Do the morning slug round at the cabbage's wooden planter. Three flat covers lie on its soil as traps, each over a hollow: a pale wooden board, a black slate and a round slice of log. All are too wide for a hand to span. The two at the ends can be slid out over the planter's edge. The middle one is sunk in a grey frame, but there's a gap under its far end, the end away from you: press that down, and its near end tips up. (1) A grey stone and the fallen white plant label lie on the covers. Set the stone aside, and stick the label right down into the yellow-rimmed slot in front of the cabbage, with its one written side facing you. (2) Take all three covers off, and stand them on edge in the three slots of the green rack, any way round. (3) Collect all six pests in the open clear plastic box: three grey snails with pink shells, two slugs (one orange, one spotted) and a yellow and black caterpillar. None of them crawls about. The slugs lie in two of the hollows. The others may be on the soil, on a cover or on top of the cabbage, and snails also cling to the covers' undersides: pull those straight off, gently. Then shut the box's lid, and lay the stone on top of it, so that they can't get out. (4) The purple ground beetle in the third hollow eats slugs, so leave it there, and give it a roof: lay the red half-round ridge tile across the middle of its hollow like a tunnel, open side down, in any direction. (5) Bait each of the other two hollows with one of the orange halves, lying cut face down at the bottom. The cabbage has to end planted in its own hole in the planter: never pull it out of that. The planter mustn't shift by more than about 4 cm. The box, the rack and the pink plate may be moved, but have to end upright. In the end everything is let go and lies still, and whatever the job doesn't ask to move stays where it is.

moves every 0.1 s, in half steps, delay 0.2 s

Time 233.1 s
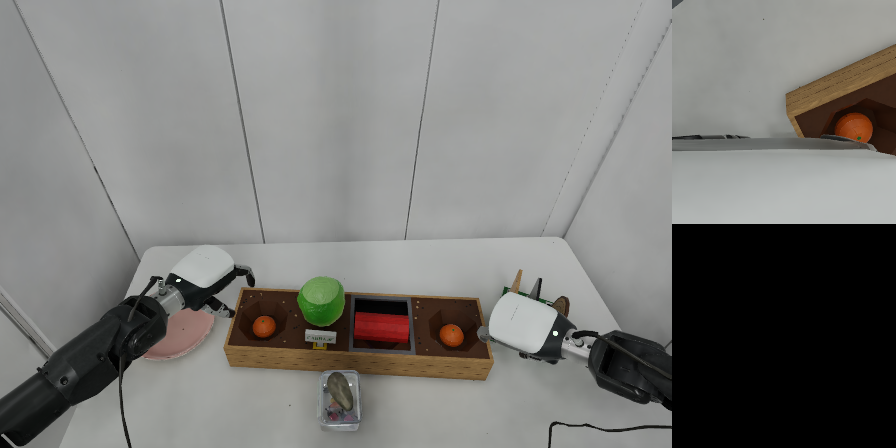C543 R577671352504600507413500550057e637609279 L449662373526594521547468582057e390630286

L482492487503492480500
L479496489502492486500
L482498487500492488500
L486496488500494488500
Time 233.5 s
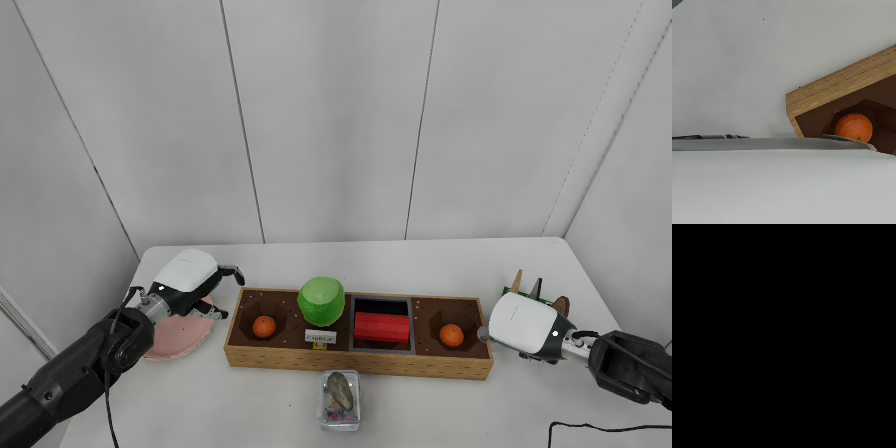C543 R577671352504600507413500549057e637609279 L446660372536590525538461584057e387632281

L485494492502494486500
L485494492502494486500e495516479
L491500493499496492500
L497504494
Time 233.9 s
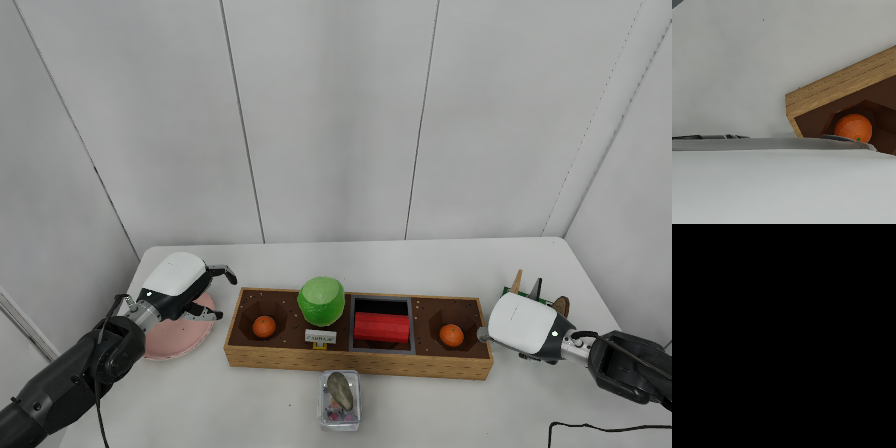C543 R577672352504600507413500549057e637609280 L443659371542586528531457585057e386633277

L503504494
L503502496
hold
hold
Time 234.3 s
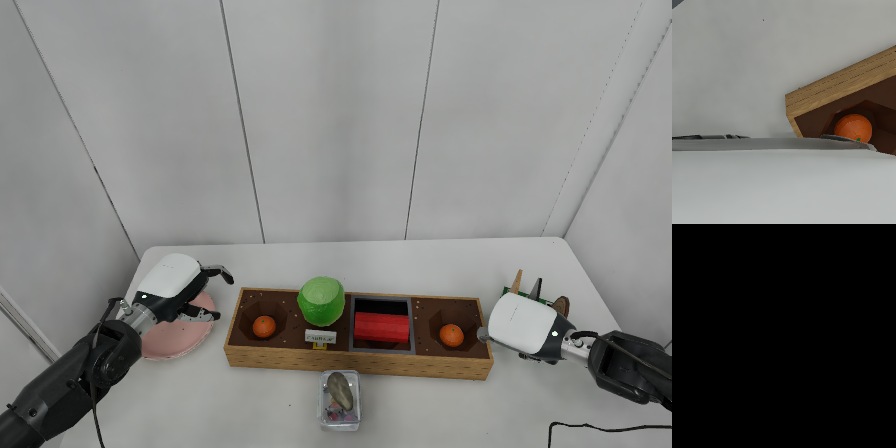C543 R577672352504600507413500549057e637609280 L442658370544585529529456585057e386634275

hold
hold
hold
hold
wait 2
